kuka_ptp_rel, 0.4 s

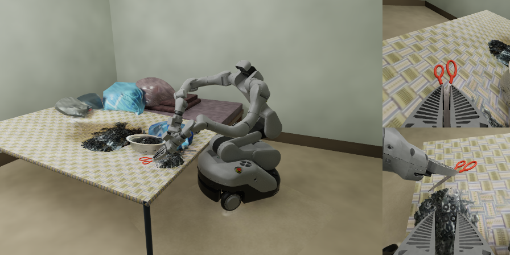R joints 29 -33 -90 -92 102 -48 -25, 608 49 95, 39 38 -84, 68 -73 -1, 47. L joints 23 15 9 -89 -47 65 15, 730 140 80, 69 -28 -67, -13 -96 26, 14. Camera 1015 1628 841, -32 -88 -34, -94 34 0

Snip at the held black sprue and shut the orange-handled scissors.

R: PTP_REL {A1 0.54, A2 2.57, A3 -0.44, A4 3.77, A5 3.37, A6 -3.29, A7 -2.04}
R: GRIP(36.8)
L: PTP_REL {A1 -1.88, A2 8.19, A3 8.82, A4 2.09, A5 5.67, A6 -3.63, A7 -8.22}
L: GRIP(0.0)
